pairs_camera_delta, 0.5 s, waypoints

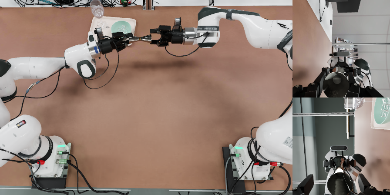R 19 -321 986, -100 1 2, 2 33 94, 86. L -81 -316 990, 94 -33 11, 0 -32 -95, 46. Camera 1060, -2 -33 -95

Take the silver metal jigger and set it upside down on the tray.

R: position x=+40 y=+2 z=+0 rotation rx=+0.0 ry=+0.2 rz=-0.1 grip=-1 | L: position x=-36 y=-12 z=-14 rotation rx=-0.6 ry=-2.8 rz=+0.5 grip=-40
